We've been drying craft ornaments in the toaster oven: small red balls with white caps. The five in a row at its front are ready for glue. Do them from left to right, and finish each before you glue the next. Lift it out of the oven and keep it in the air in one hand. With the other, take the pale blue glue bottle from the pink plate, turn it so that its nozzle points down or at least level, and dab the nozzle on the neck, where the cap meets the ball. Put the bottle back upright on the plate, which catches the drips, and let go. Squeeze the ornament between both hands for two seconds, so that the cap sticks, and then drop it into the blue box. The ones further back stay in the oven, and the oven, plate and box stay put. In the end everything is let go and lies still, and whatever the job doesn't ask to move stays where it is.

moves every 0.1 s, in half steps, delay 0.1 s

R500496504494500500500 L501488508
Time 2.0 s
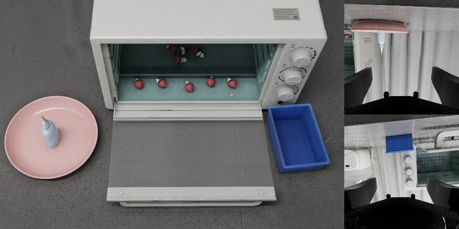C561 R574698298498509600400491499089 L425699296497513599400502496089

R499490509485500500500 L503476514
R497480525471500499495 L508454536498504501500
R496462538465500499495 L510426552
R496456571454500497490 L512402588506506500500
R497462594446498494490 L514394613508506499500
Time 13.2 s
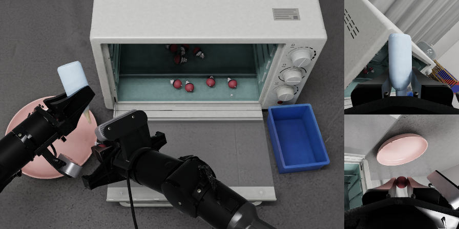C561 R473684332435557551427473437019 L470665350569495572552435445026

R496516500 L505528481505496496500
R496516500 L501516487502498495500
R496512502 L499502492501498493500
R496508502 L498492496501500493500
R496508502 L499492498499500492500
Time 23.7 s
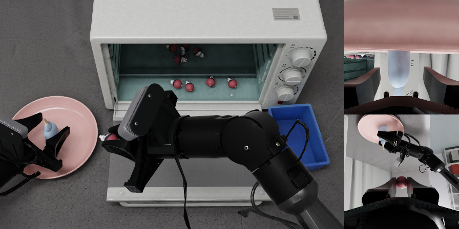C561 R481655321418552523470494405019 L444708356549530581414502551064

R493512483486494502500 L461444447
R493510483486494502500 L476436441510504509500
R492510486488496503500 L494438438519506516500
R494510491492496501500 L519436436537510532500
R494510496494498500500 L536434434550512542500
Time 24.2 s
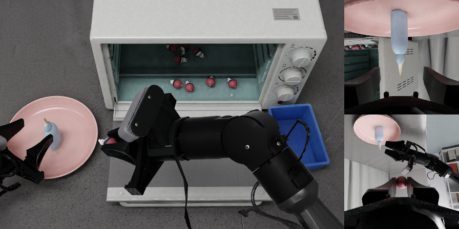C561 R481655320417552520472491405019 L440697346550527582415495553064

R496510495494498500500 L545430434562512552500
R497510497494498500500 L552426438569512552500
R496510495494498500500 L553422439573510552495
R496512495494498500500 L553424439573510552495
R494512496494498500500 L555424439574508550490
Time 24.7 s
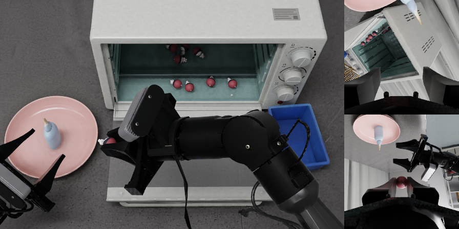C561 R481655320417551520472491405019 L452680331555505583437438546061

R494512496494498500500 L556426441575508547490
R497512497494498500500 L555428443573504541490
R497512497493498499500 L553428444572504538490
R497512497 L545438456560500532490
R497512497 L538448465551498525490
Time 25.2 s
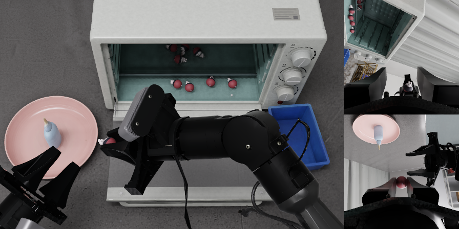C561 R481655320416551520472490405019 L465666319563483575462408512044

R495512498 L533464491534498514492
R495512498 L531474511521496509495
R495512498 L529480529508496503500
R497512497 L528486543
R497512497 L517500541496496500500
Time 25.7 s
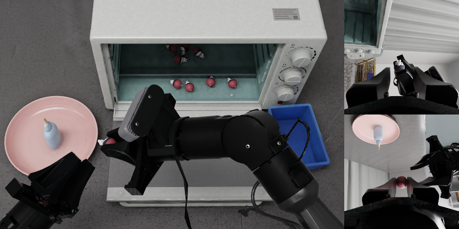C561 R481655320417552519472490405019 L473657316567472569471405490034

R497510497 L506508530494496500500
R497508497 L500510522494496500500
R497508497 L500508515
R497506497 L500508515
R497504497 L500508515
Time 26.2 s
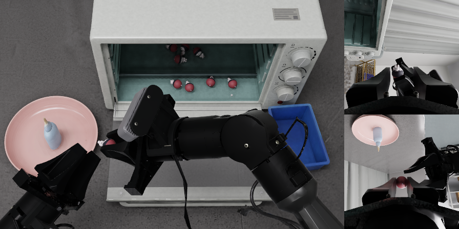C561 R481656320417552519472489405019 L474657318566473570471405490034

R497504497 L500508515
R497502499 L500508515
L500508515
L498508512
L499504507
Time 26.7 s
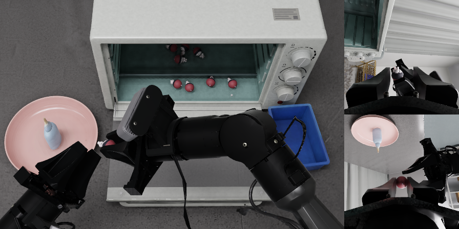C561 R481657320417553518472488405019 L474658319566474570471405491034

hold
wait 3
L507498508
L513494512
L516492513
L516490513502500499500
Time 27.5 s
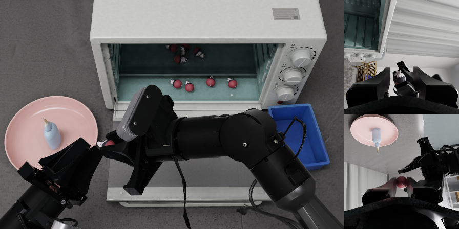C561 R480657319417552518472488405019 L476657321565474571471405492034

L515492509
L511492506
L507492501503500501495
L504494498503502501495
L503496497503502501490
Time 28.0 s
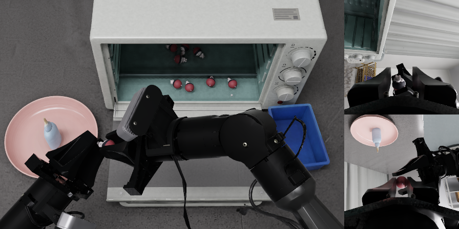C561 R480657319417552518472488405019 L477657323565474571471405492030

L503496497503502501490
L504496494503502501490
L504496494503502501490
L502494495504502500491
R502504499 L503492492504502500493
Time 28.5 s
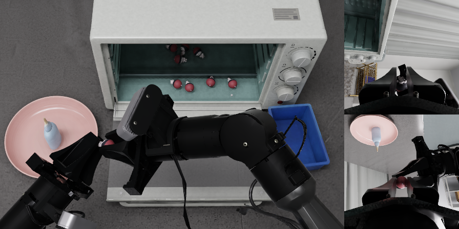C561 R480656319416552517473488405019 L478657324565475572472404493012

R502504499 L503490492504502498494
R502504499 L503490492504502498495
R502504499 L503490492504502500495
R502504499 L503490492504502500505
R496506502 L507488491
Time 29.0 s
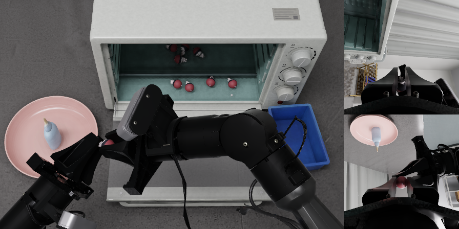C561 R480656319416552517473488405019 L478657324565475572472404493011

R490506506 L513486488506502498500
R491506506 L513486488506502498500
R491504504 L512486487506504500500
R492506501 L512488487506506500500
R492506501 L512486487506506500500
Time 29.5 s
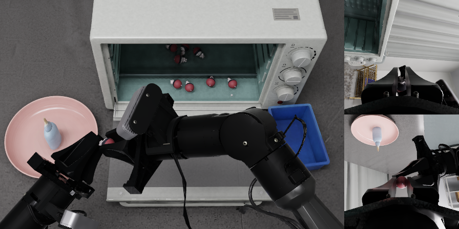C561 R480656320417552518472489405019 L478657324564475573472404493011

R492506501 L513486484506506500500
R492506501 L511486485506506500500
R492506501 L511488485506506500500
R492506501 L511486485506506500500
R493504503 L513486484506506500500
R494504502 L513486484506508500500
R494502502 L513484484508508499500
R496502500 L512484482508508499500
R496502500 L514484481508508499500
R496502500 L514482481508508499500
R496500500 L514482481508508499500
R496500500 L514484481508508499500
R496500500 L514482481508508499500
R496500500 L514482481508508499500
R496502500 L514482481508508499500
R496500500 L514482481508508499500
L514482481508508499500
L514484481508508499500
L512484482508508499500
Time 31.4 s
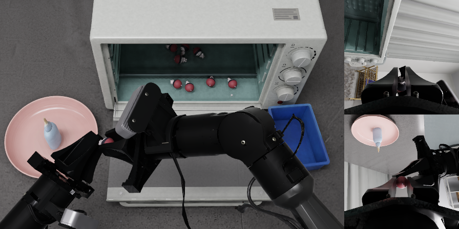C561 R480657320417553518472488405019 L477658325563476574472404493011

L513484484508508499500
L513484484508508499500
R504498498 L505486487506506498500
R512496497502500499500 L498490490504506498500
R512498497 L498492490504506498523
R510498498 L500490489506506498523
R510498498 L501490491506504498514
R510496498 L500492494
R510496498 L498496494
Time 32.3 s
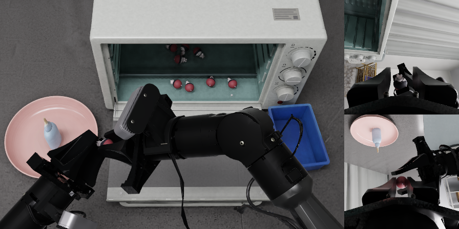C561 R480657320417553517472488405019 L478657324565475572471405493033

R510496498 L498496496
R511496500 L498498496
R511496500 L488502486
R511494500 L476508473
R511494500 L463516463500500500500
R511494500 L458520455497500499500
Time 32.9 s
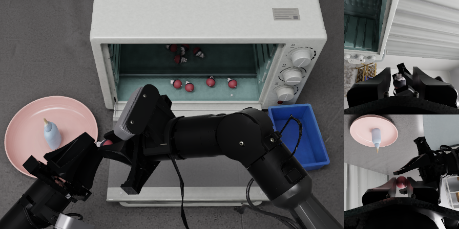C561 R480657320417553517472487405019 L475658321564475572471405493033

R524500505502506499500 L453530474484500492500
R539506510501510497500 L449540493472500485500
R566514523500520494500 L441556515453498476500
R587520534498528490500 L434568529441498468500
R613530545497540488500 L429578538431494459509
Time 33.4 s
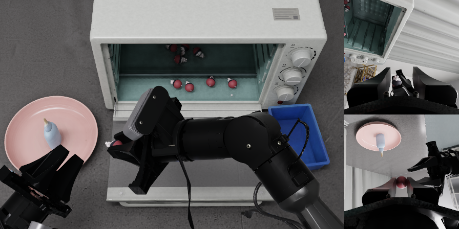C561 R485660321419555521467487407019 L465665321561482577462408508033

R631540550496546484500 L425586544425492453509
R644546556498552484500 L424590546421490450513
R651548557498554484500 L422588547421488448509
R653550558498554484500 L422582547424486445513
R653550558496554484500 L422582547423484443509
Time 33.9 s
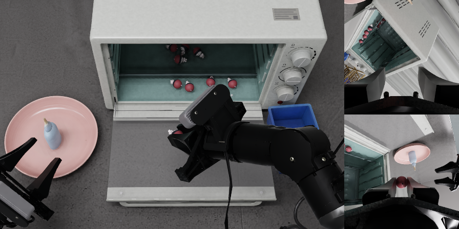C561 R510669331435563542438488423019 L450680329553505585435439545051

R653552557495554483500 L426586547428482445512
R654552556497554482500 L433588549431482446508
R658552554497552482500 L452590547446486457500
R661552555497552482500 L468588543459488467500
R660552554497550482500 L484572535476490484500
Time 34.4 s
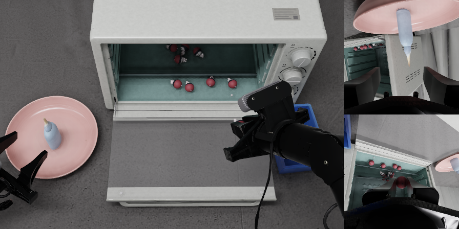C561 R542680343463571559412492454019 L438700340551529581416494555064

R660556554494548481500 L493552526489492494500
R650564549494544481500 L496526517497494499500
R638570543493540483500 L492510507
R605574531496528484500 L492502501
R577576520497518486500 L494498500
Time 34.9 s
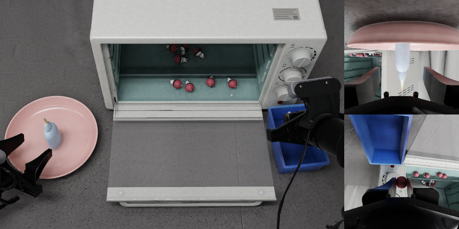C561 R565690351484575564402497479019 L438706343551531580415501553064

R548586511497508488500 L494498500
R533596506500502489500 L493498499
R525584503500500489500 L493498499
R520568501501500491500 L493498499
R518538501501500491520 L493498499
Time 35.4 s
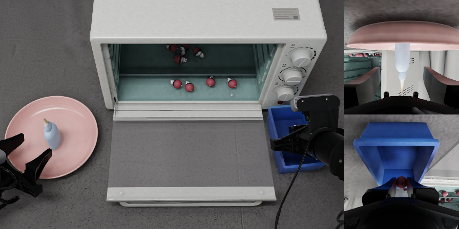C561 R571707353489577563401498486019 L438706343551531580415501553064

R518518501501498491520 L493498499
R515508500501496491511 L493500499
R514506498501496491500 L495498498
R516506498499498492500 L497498497
R516506498499498492500
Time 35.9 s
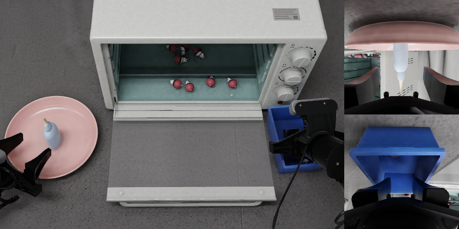C561 R571710353490576564401499486038 L437706344550531581415500552064

R516506496499498492500
R516508496499498492500
R516508496499498492500
R516506496499498492500
R516506496499498492500
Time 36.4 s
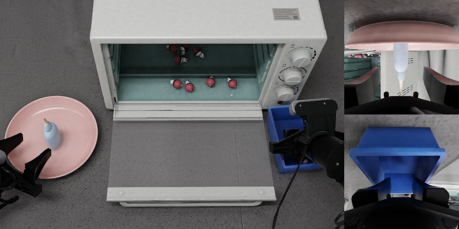C561 R571710353490576564401499486038 L437706343550531581415500552064

R516506496499498492500
R516506496499498492500
R516506496499498492500
R516506496499498492500
R514504498500498494500
R511502500
R506502500
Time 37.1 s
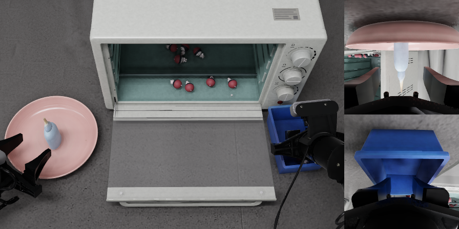C561 R572711353491577564401501485038 L437706343550531581415500552064

hold
hold
hold
hold
hold
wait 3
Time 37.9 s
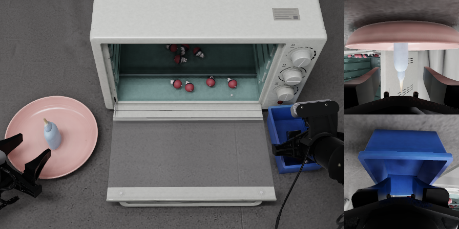C561 R573711353491577564401502485038 L437706343550531581415500552064

R500482500
R500466500
R500436500
R500408500
R485406500504496500500
R471418499505492502500
R433440499509482505500
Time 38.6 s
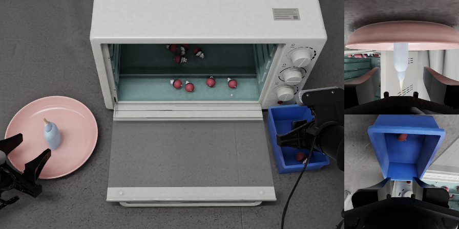C561 R572700353491577564401502483038 L437706343550531581415500552064

R400452500512472508500
R367464502515460509507
R347468506517454510507
R340474516517450510507
R339484523515450511500
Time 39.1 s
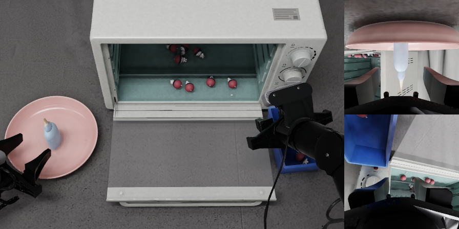C561 R551694353473572564408500461045 L437706343550531581415500552064

R341496528511448511505
R341502533508448510500
R351504543508446510500
R358506549506444510500
R386502553506450510500
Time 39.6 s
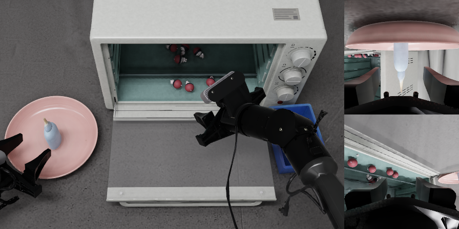C561 R521699361449567554428500431050 L437706343550531581415500552064

R410496554505454511500
R439484540505464511500
R457476528505472511500
R473464509502482510500
R480456493502488510500
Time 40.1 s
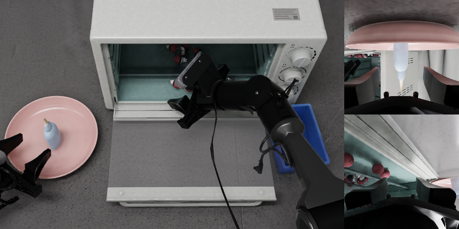C561 R509706374437565542446501416050 L437706343550531581415500552064

R482452483500492511500
R484452481500492511500
R484452481500494511500
R484452481500494511500
R484452483500494511500
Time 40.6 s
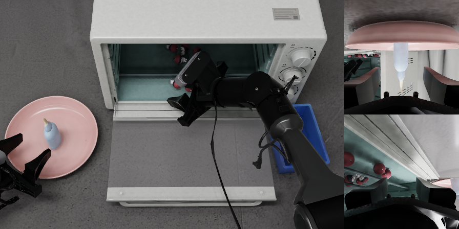C561 R509706375436565541447501415050 L437706343550531581415500552064

R484452483500494511500
R484452481500494511500
R484452481500494511500
R484454481500494511500
R484454481500494511500
R484454481500494511500
R484454481500494511500
R484452481500494511500
R485456484501496508500
R490464491502496506500
R493472492
R493476492
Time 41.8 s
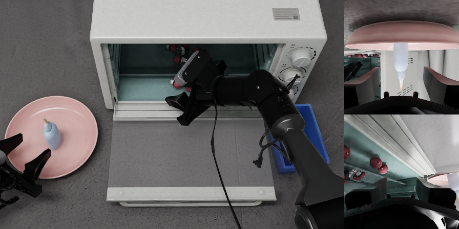C561 R507703374434564539449500414050 L437706343550531581415500552064

R493478492
R493478494
R495478493
R495480493
R494480491
R495480493
R495480493
R495480493
R495480493
R495480493
R495480493
R497484497
R497490499
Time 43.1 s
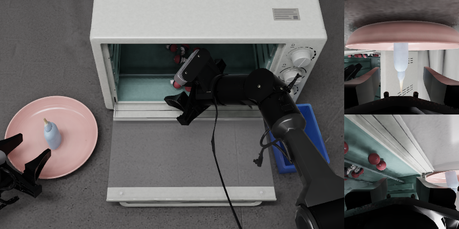C561 R507701373433563539450500413050 L437706343550531581415500552064

R497496499
R497496499
R497496499
R497496499
R497496499
R497496499
R500502511501504502500 L510504515
R503506523500508500500 L518506529502500499500
R505520545499512498500 L530510548504502498500
R510536561498516494500 L536514561
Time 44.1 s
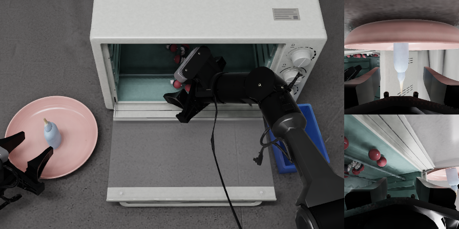C561 R506700374432562540449499414050 L439707346549531581415499552064

R512550560497514493500 L533512555
R510552552496512491500 L527508545503502501500
R508544536498506490500 L520504533
R506536526498502490500 L517500526
R504528516498498490500 L513498516504502500495
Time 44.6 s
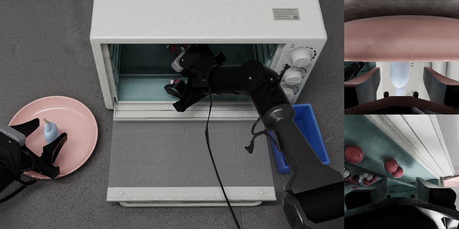C561 R507708384438566542443498418050 L444710355549530582415499552065

R501524508499496492500 L511496511504502500495
R502516504500498494500 L507494508503502501490
R503512503 L509494505502504499490
R503506503502500495495 L509494505502504499490
R503506503503500497495 L508494503502504499490
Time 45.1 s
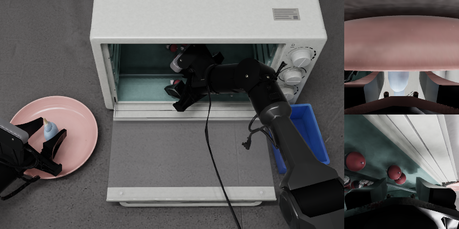C561 R507710384438568540444498417049 L444710356549530582414499551051

R502506504503500497490 L508494503503504501490
R502506504501500497490 L508492503503504501490
R502506504501500497490 L510494503503504501490
R502506504501502497490 L508494503502504499490
R503506503503502497490 L510492503502504499490
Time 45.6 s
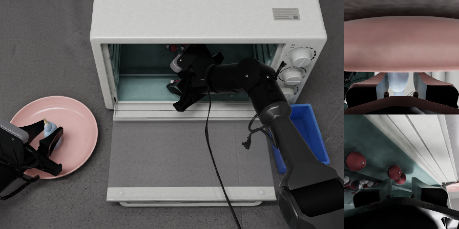C561 R507710384438568540444498417031 L444710356549530582414499551031

R503506503503500497490 L508492503502504499490
R503506503503500497490 L508494503503504501490
R503506503501502497490 L508492503503504501490
R503506503503502497491 L508492503503504501495
R503506503501502497491 L508494503502504499495
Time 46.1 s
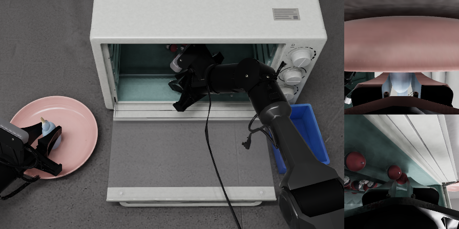C561 R507710384438568540444498417019 L444710356549530582414499551026

R503506503503500497495 L508494503503504501495
R503506503503502497495 L508494503503504501505
R503506503503502497495 L510492503
R503506503501502497505 L510492503
R503506503 L508494503
R503506503 L508494503
R503506503 L510492503
R503506503 L508492503
R503506503 L508494503
R503506503 L508494503
R503506503 L510492503
R502504504 L508492503
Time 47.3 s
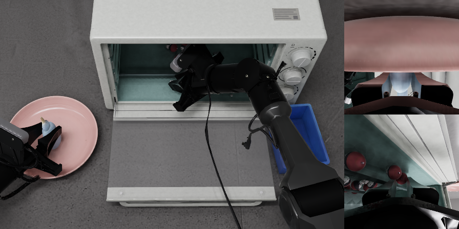C561 R507710384438568540444499417019 L444710356549530582414499551026

R501504502 L508494503
R503504501 L508492503
R503504501 L510492503
R503504501 L508492503
R503504501 L508492503
R503506501 L508492503
R503504501 L508494503
R503504501 L508494503
R503504501 L510494503
R503504501 L509494501
R503504501 L507494501
R503504501 L507494501
R501504502 L507494501
R501504502 L507494501
L507494501
R497490493503502501500 L507494501
R492476486504502505500 L507494501
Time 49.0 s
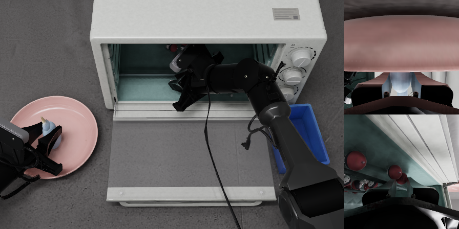C561 R507710385439568541444500417019 L444710356549530582414499551026

R494468453502502506500 L507478501
R494460421503500507500 L504464500
R475446387503502507500 L502434499
R460438370504504505500 L499408498
R435422371506508504500 L505400491518506517500
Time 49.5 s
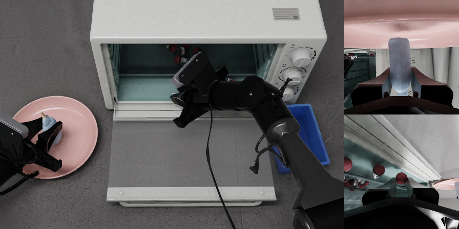C561 R508706371440567543441499419019 L445704356550530581415498553026

R415416377504508505500 L514406486531510533500
R408416384506510509500 L522418480550516553500
R408420391505510513500 L526420479561518566500
R408422397508508519500 L528424478569518573500
R409420403510506524500 L528426478573516574500
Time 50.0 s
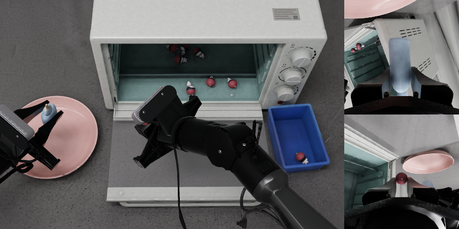C561 R490688344439563548438499422019 L450686353554521581429459558026

R418428417510504524500 L528426478574512571500
R428434430510504524500 L528428478575510569500
R444448454508502520500 L530428477577508568500
R456460471509500518500 L530428477577506566500
R471474492509500511500 L530428477578504565500
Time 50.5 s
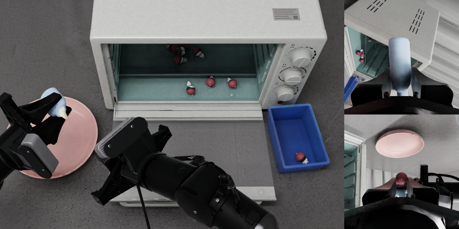C561 R476676325432553550436491423019 L458671349559506580474407526026

R482484503509500507500 L530428477578502563500
R487488512510500503500 L530426477581498562500
R488488513510500503500 L528422478583496561500
R488488513510500503500 L527422481582492557500
R488488513512500502500 L525426481578490553500
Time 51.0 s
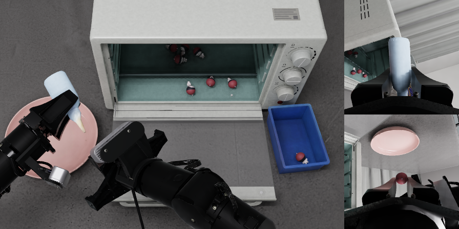C561 R474674324431552550436489424019 L466658343565492576523407470026

R488488513512500502500 L519438484567490542500
R488488513510500503500 L516450485557490533500
R488488513510500503500 L506476489538490519500
R488488513510500503500 L501496491523492508500
R487488512510500503500 L495520493509494501500
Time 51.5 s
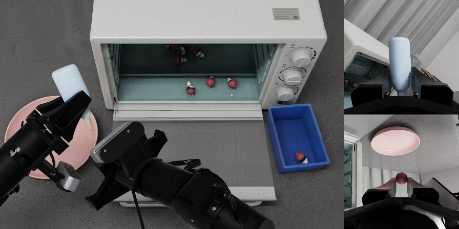C561 R474674324431552551436490424019 L472649339568479570548440436026

R487488512510500503500 L495536493
R487488512510498503500 L494526496498496494500
R488488513510498503500 L492514501497496493500
R488488513512498502500 L491504506497496493500
R489488515510500503500 L491500506497498493500
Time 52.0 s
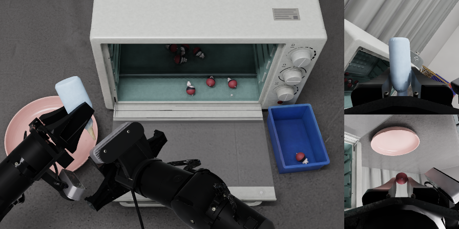C561 R474674323431552551436490424019 L472653337568479570550442435026

R491488515510500503500 L493500505497498493500
R491488515510500503500 L493500505495498493500
R489488515510500503500 L491502506495498493500
R489488515510500503500 L491502506495498493500
R489488515510500503500 L491502506495498493500
R491488515510500503500 L491502506495498493500
R489488515510500503500 L491502506495498493500
R490490513508500503500 L491502506495498493500
R490490513508500503500 L493502505495498493500
